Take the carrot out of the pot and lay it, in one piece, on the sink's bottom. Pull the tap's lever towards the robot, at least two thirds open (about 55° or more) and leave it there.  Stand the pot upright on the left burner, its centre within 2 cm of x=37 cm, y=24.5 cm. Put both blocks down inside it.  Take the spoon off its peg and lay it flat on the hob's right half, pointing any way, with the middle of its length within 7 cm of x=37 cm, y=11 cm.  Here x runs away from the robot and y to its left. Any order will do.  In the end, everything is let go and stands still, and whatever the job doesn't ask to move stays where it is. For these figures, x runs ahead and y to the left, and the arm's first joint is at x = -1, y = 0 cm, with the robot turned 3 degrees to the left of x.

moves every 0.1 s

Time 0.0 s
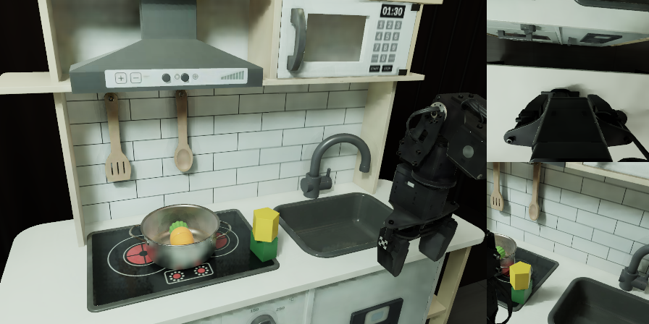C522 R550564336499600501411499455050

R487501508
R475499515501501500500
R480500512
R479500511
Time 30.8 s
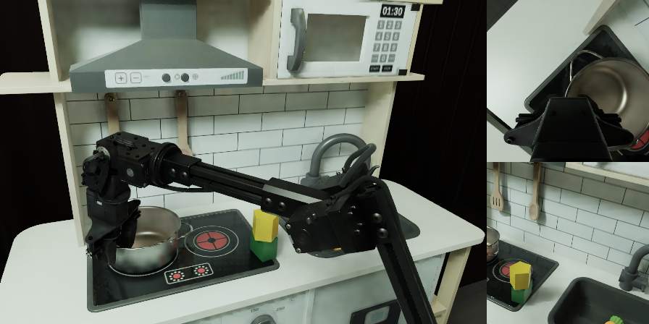C522 R459582363488599511464506407025

R500504500
hold
hold
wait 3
R500486499499500500500
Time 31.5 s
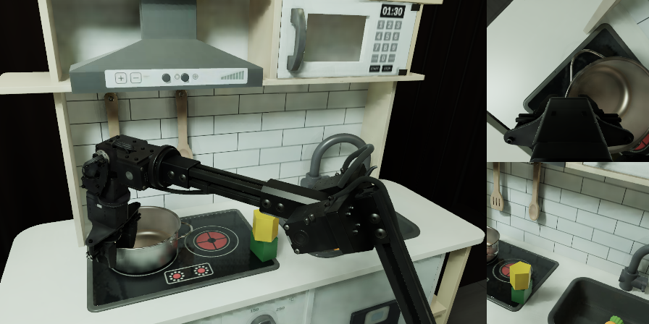C522 R459583363490599510464506407025

R501472497
R515467503499503503525
R529468510500507506525
R537474511501509506513
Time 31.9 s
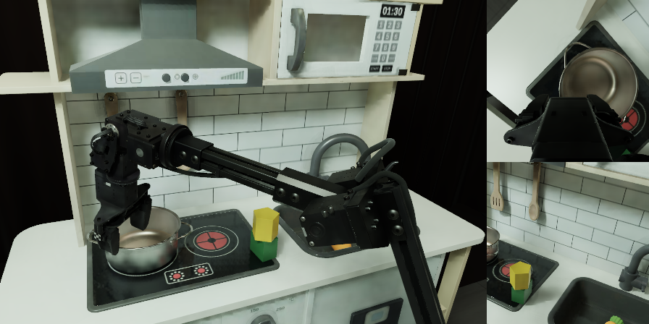C522 R465574363489599511460506409049

R540480511501510506500
R538486508500509505500
R537487507500507505500
R538487507500507506500
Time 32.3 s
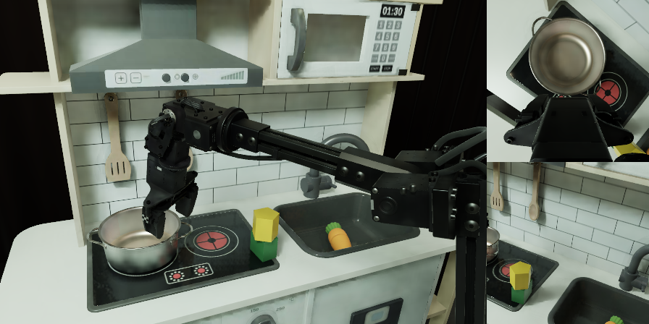C522 R480571366486598513450505414049

R538488506500507506500
R538487506500508505500
R538487507500508505500
R537488507501507505500
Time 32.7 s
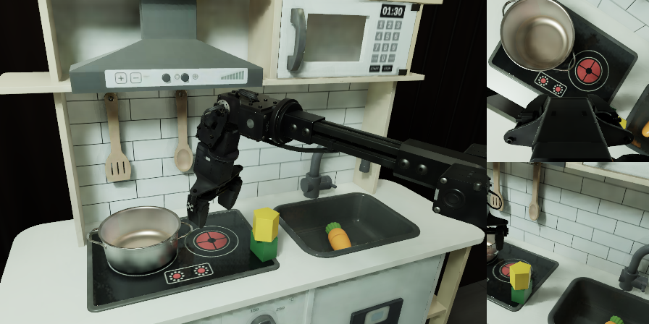C522 R495568368484598515441502420049

R537489507501507505500
R534489505501507506500
R529490505501506505500
R524492504500505504500
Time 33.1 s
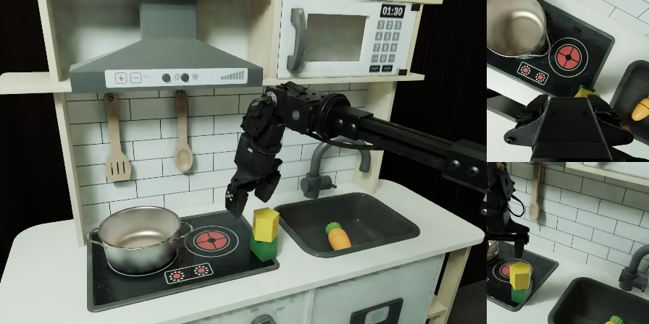C522 R506566370481597517435501424049

R515493502500504503500
R512498502500503503500
R511501502500502503500
R510501503500502503500
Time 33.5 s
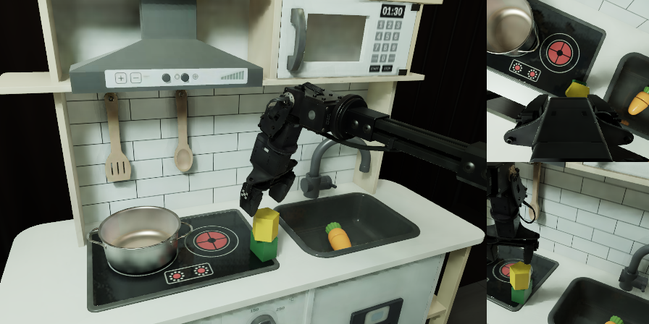C522 R511567372480596517431499427049

R508500503500502502500
R508500502501502502500
R508500502501502503500
R507499502500501503500
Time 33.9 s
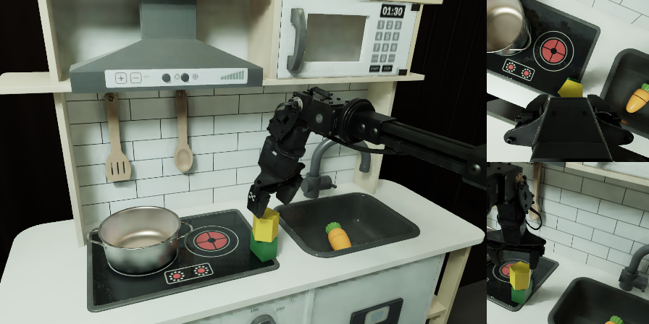C522 R514568373480596518430499429049

R507499502
R505498501
R502498500
R500497499
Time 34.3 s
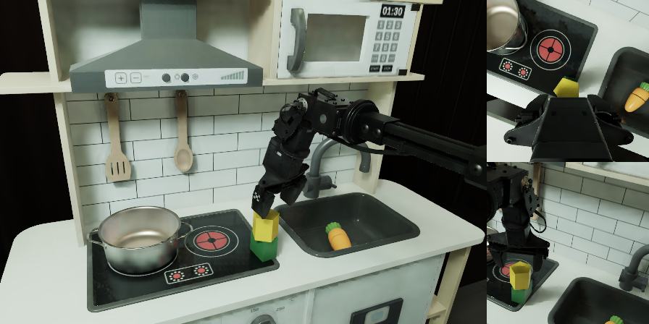C522 R515569373480596518430498429049

R500497499
R500496499
R501497499
R501498500
hold
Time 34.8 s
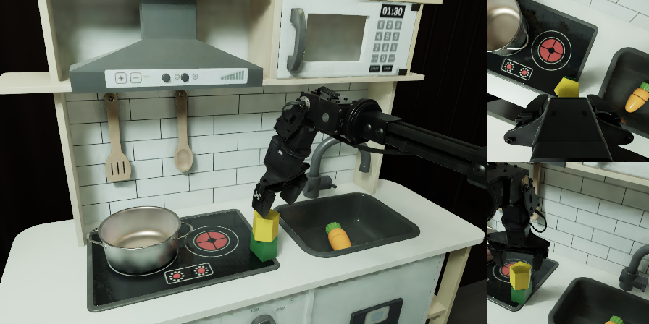C522 R515568373478596518430497429049

hold
hold
R496510503500503499500
R492521506499504498500
R492522505498502498500
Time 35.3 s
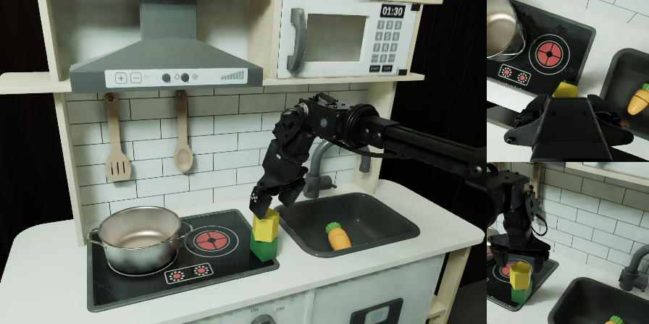C522 R514571375477595520427497432049

R495520504498501497500
R496516503
R496513502
R497510501
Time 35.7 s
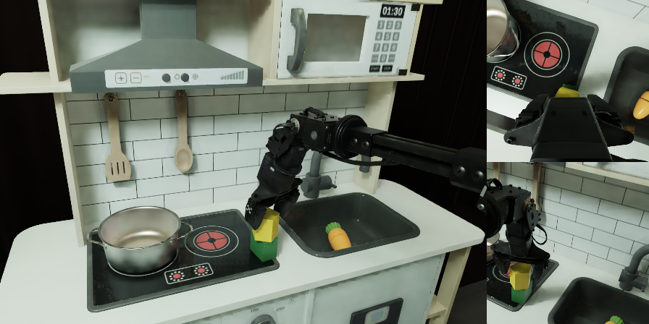C522 R513575376478596519426496432049

R498508501
R499506500500500498460
R499505500500500498460
R499504500500499498462
